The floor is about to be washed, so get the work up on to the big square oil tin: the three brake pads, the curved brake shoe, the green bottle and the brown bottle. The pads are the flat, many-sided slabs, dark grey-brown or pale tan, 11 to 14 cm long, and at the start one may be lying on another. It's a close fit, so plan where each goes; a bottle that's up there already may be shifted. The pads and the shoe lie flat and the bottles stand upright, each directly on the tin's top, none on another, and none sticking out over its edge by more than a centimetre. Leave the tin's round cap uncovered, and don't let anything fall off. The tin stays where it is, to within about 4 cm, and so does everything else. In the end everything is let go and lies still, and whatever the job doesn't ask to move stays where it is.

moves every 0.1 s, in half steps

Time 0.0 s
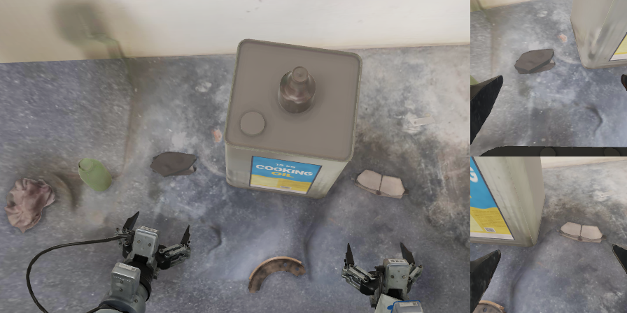C575 R569805290495559581600502504101e579728145 L469807303522559578597499474102e424729166

L498516516496512501492
L496532533494524503492
L487540550495530507484
L489544552493532505488
L487546554493532507488
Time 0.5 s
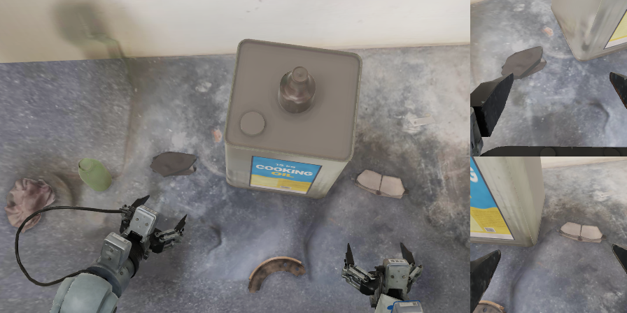C575 R569805290495559581600502504101e579728145 L469815312538564567588498452084e412735181

L485546555493532509494
L489548552493532507500
L489548552495532507500
L489550552495532509500
L489550552493532509500
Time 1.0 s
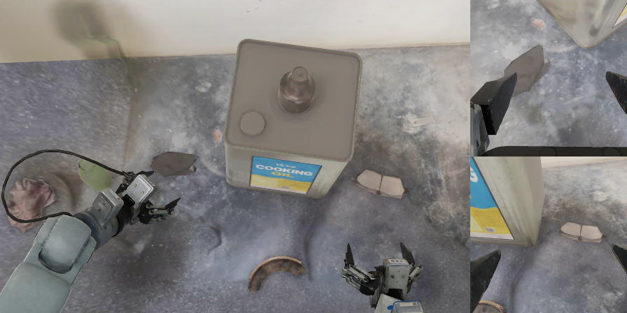C575 R569805290495559581600502504101e579728145 L468826324551570549569500428080e400740207

L489548552495532509500
L489548552495532509500
L490546548495528509500
L488538544497524508500
L491524525499514504500
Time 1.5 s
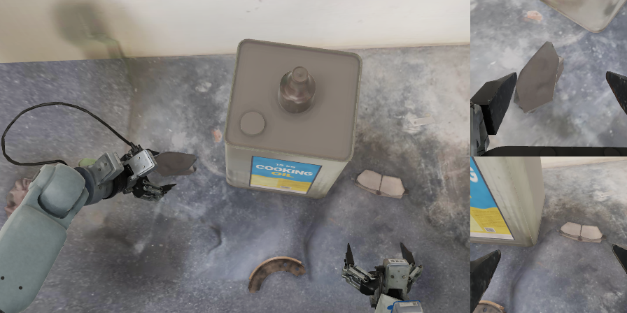C575 R569805290495559581600502504101e579728145 L467836335557575533549501413080e399743230

L493522521499512504500
L496524517497514505500
L497516521499510504500
L496514517498508502500
L499514510498510502500
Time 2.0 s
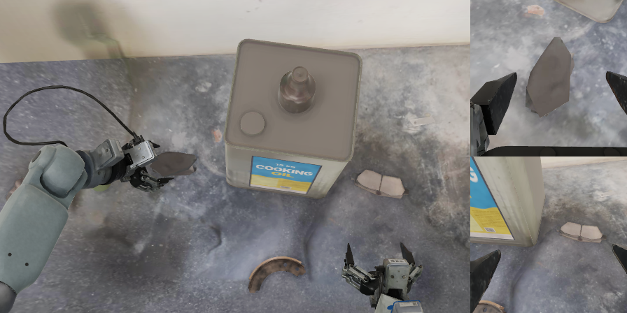C575 R569805290495559581600502504101e579728145 L466840339558577526540501408080e401744239

L498514512498508502500
L499510508
L499512508500506502500
L499512508500508502500
L499510510498506502500
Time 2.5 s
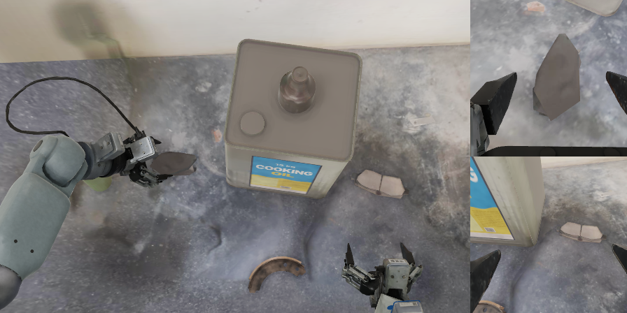C575 R569805290495559581600502504101e579728145 L465843341558578523534502406080e403744244

L499508506
L500504502
hold
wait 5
L506518499500502502500
L510536501501502504500
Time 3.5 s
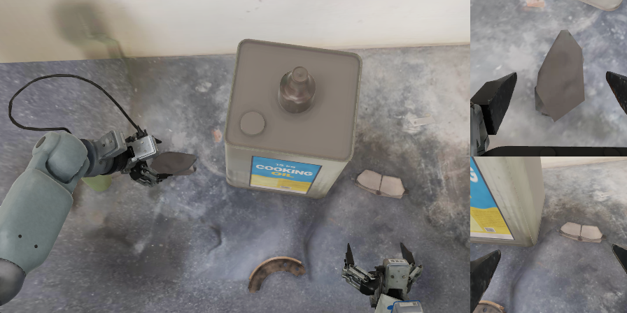C575 R569805290495559581600502504101e580728145 L466846342558579521533502405080e405745247

L510540503
Re521498503 L506536503
Re525496505 L503528506
L503522504
L501514504
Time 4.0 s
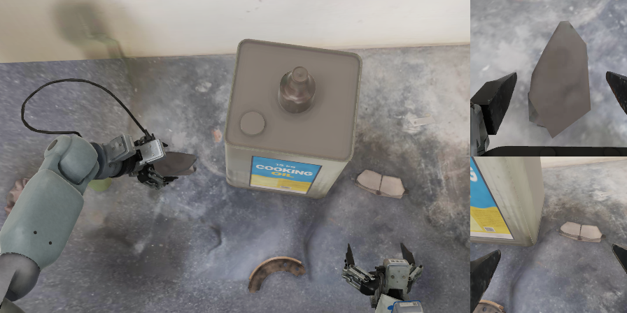C575 R569805290496559580600502504101e582728145 L468853342557579521532502405080e409748249

L498510502
L500508502
L500506502
L500504502500500502460
Re514498502 L498502502500500502460
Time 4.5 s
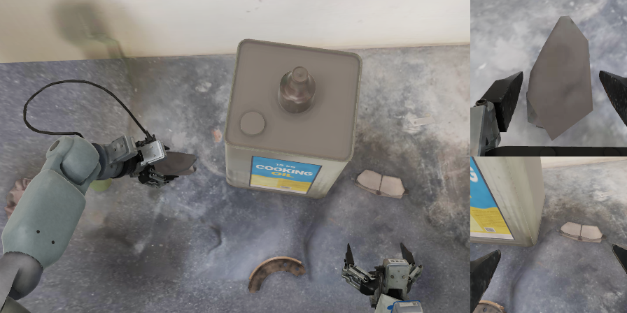C575 R569805290496559581600502504101e582728145 L468855342557580521532502405061e410748250

Re512498502 L501500504502498500460
L500500502502498500460
L500500500500500500460
L500500500500500500460
R490510499498488500490 L500474500
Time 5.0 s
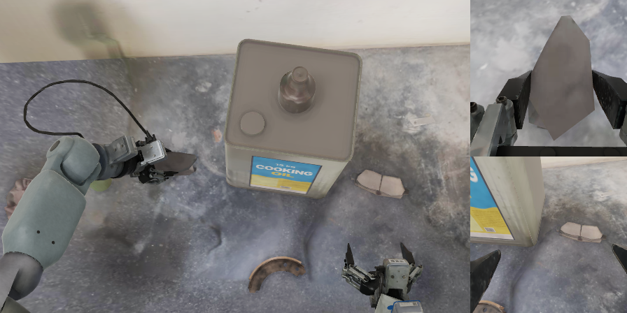C575 R568805290494559580600502506100e585728146 L468854342556580521533502406053e410748249

R479520497498476500490 L500450500
R479526497498470498484 L503428510502496498490
R481528497498470498489 L510420517502490498490
R482526498498470498484 L514418516502490498490
R479528497497470496489 L517418518504490497490
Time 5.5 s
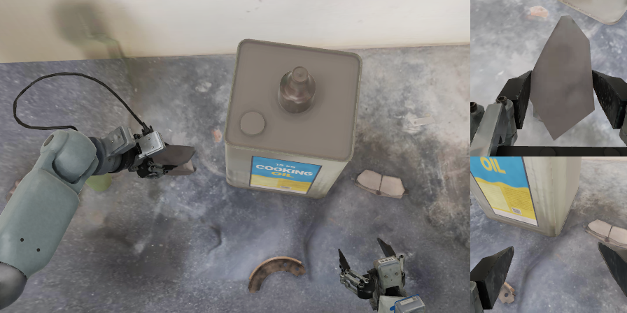C575 R562811289473561575595502532078e598728152 L469839343555580524539501408053e404745245

R477526497497470496483 L513418520504490499490
R477528495496470499488 L512418516504490499490
R479528497498468498491 L515418518504490497490
R479528497498468498500 L515418518504490497490
R479528497497470496500 L513418518504490499490
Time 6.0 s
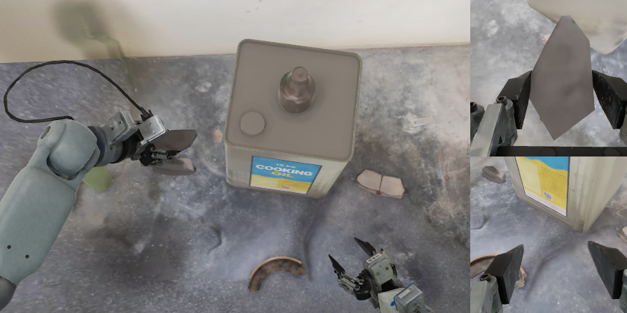C575 R556817287455562564583502556063e610729161 L471823346552580529548501412053e400742241

R478526499497470496500 L513418518504490499490
R478526499498470498500 L515418518504490497490
R480526499499470496500 L513418518504488497490
R479528497499470496500 L513418518504488499490
R477528497498470498500 L515418518504490499490
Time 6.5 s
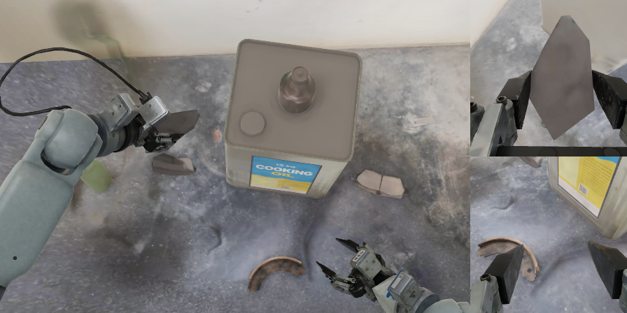C575 R548824286440564547562501578062e617733174 L474802350549579536559500419053e395736243

R480528499497470496500 L514422516502492502490
R480526501499470496500 L512430511501494504490
R478526501500470498500 L516432510502494502490
R480528499499470496500 L522428511502494500490
R480528501499470496500 L526426515502494502490e485412553
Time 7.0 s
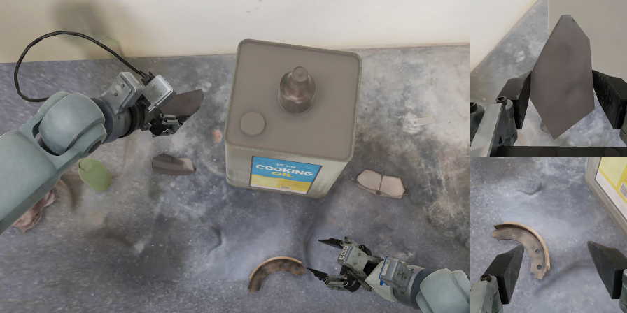C575 R542830284431567528538501593062e620739187 L478785353546579540566499425053e382709258

R476524499500470498500 L530426516502496502490e493418551
R478526501500470498500 L537430517504496499490
R478526501499470496500 L541434517
R478526501499470496500 L551444515502498500490e515446552
R476526501500470498500 L559450516
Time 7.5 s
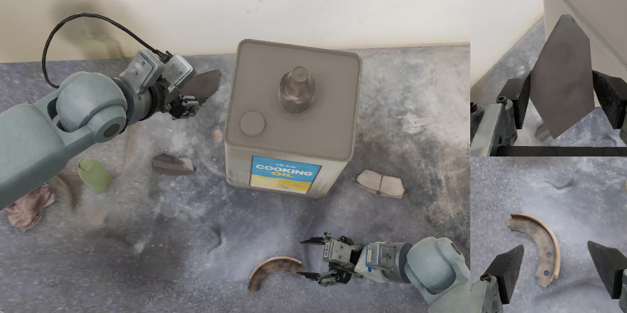C575 R536836283427568507510501599062e618745202 L488771356544579541569499428053e383694271

R478528501500470498500 L567462515
R478526501501470496500 L568470513
R478526501501470496500 L566480511
R478524499500472498500 L556486512
R488516502500484498500 L534492510
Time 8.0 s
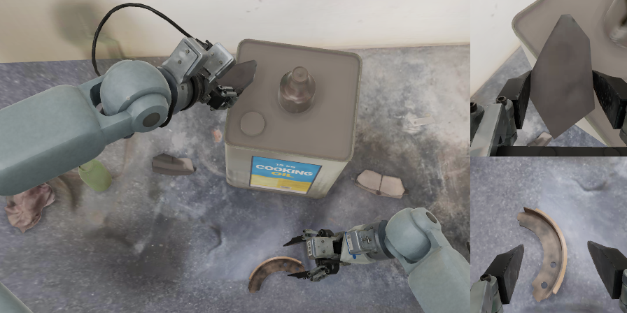C575 R531842283429570489484500599062e613750216 L503766358545579542568500427053e391691283

R490514501500486498500 L527494508e518476528
R488516498500482498500 L528496510e520468530
R486514502500486500500 L525492509
R492512501500488500500 L519494507
R495512497500488498500 L517496508
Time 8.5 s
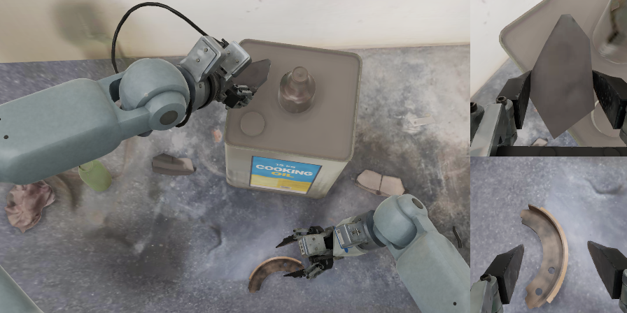C575 R528845282432571479471500596062e609752223 L509766359544579542568500427053e396688289

R492510499500490498500 L517494508e515468520
R494508501500492500500 L513494506e515458518
R494508501500492500500 L509494509
R496510499500492498500 L511496509
R494508499502492498500e499496524 L515496508
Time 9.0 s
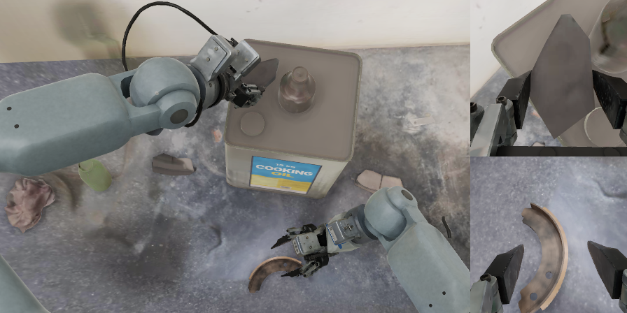C575 R526847282435571474464500593062e607753228 L513766359544579541568500427053e399683293

R496506499500494500500e505494520 L511494507e514466514
L505494505e509466509
R504504499 L497494506
L499496504
L501494504
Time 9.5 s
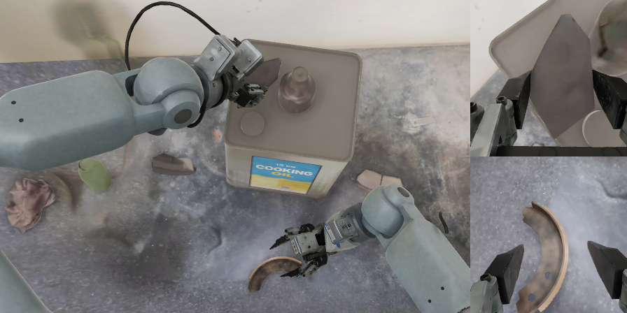C575 R526848282435571473462500592062e607752230 L514767359544579542568500427053e400679294

L503494504
L501494504
L500496502
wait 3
R496516499 L500514500
R491534495 L497530496
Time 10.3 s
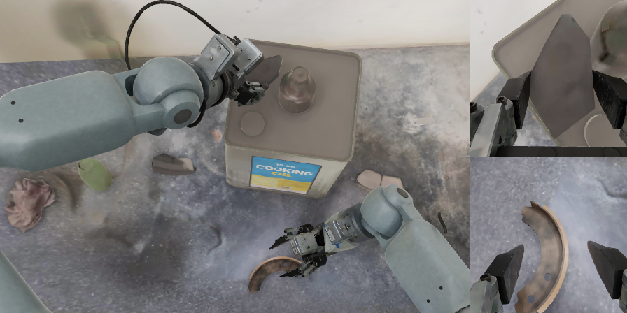C575 R525850282435571473462500592062e606753230 L514767360545578543569501427053e400679294

R489540493 L497540492
R491538495 L497540492e509492509
R494530497 L499528496e512484511
R495522497 L496522499
R498516498 L498516498
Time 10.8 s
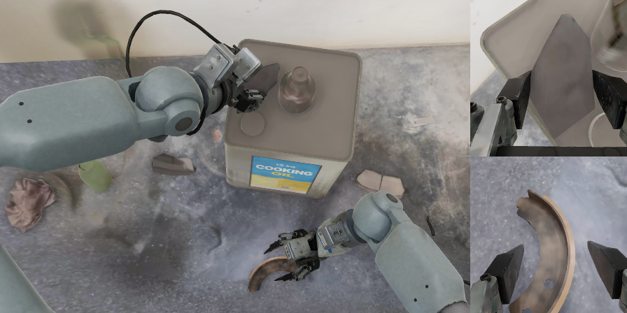C575 R523857281435571473462500592062e602755232 L514773360545579543569500427053e402679296

R498512500 L498514498
R500508500 L499514496
R500506500 L500512498e509482507
R500504502502500498460 L499510496500500500514e509482507
R498502502502500500460 L496504499500500502508
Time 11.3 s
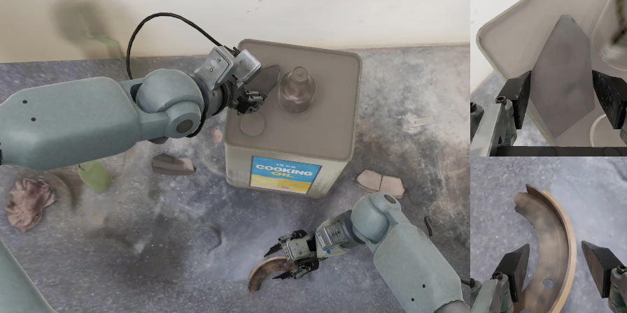C575 R523859281435571473462500592042e601755232 L514774360545578543569500427057e403677297

R498500500500500500460 L496504499500500502505
R500500498500500500467 L497508494
R500500498500500500468 L497510492
R500500500500500500468 L497508494
L497506496
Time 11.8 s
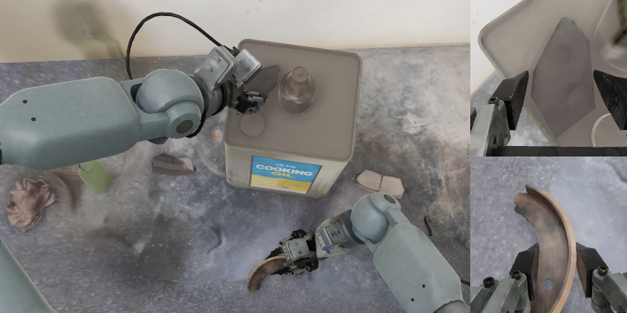C575 R523859281435571473462500592032e601755232 L514775360545578543569501427060e403677296

R500478500 L500486498
R500454500 L500468498
R499436508500504502490 L498456502502502498500
R498430516502508502490 L494456503502504498500
R501428520502508502490 L481464497502508498500
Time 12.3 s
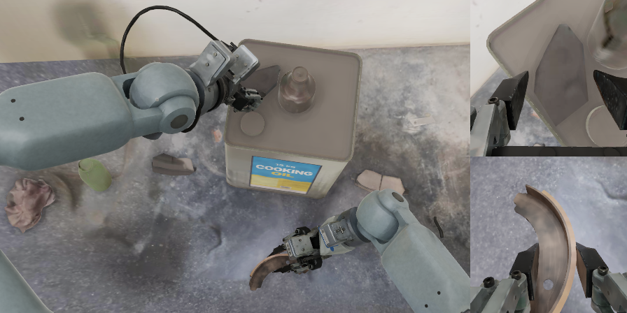C575 R524847281435572475465501594032e607753228 L512768358546579541567500426060e400674294

R499426522502508502490 L471468494502510498500e472468472
R500426526502508502490 L450480489502512498500e460470459
R501426524502508502490 L437486484504514497500
R501428524502510502490 L431504483500516498507
R501428524502510502490e534476497 L435514481500518500508
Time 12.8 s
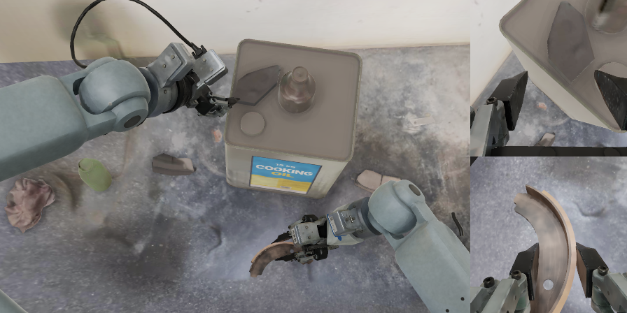C575 R524830286433571481473501596032e614749225 L500765354553577535555500417063e390670283

R501428524502508502490e535474503 L438530488500516500506
R506428525502506500490 L444540490500516500500
R501426524502508500490 L448552491498518502500
R502426528504510501490 L454562490498516502500
R502426526504508501490 L459566496498516502500
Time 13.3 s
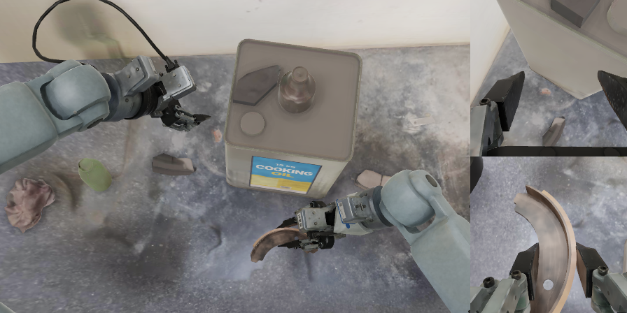C575 R525814291432572486481501598032e621743225 L488777350558577526540501408067e387672279

R504428526502508500490 L463568493497516505500
R504426528502508502490e524474511 L465568497499514504500
R504426530502508502490e526472513 L469570496499514504500
R506430529502508500490 L471572494499514504500
R500428528502508500490 L473570496499516504500e515532520
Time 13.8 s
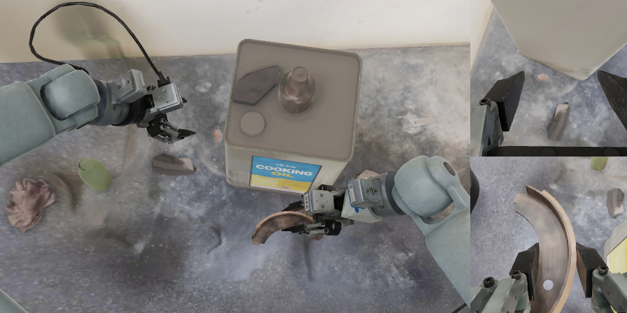C575 R526799296431572491488502599032e625739226 L482792348559579517527501404067e390675283

R504428532504508499490 L473572496499516504500e517536520
R505428534504508501490 L478570501498514502500
R505430536502508502490 L478568501499514504500
R505432540502508502490e518472526 L474570500499512506500
R508434543502510500490e520468530 L475574497499514504500
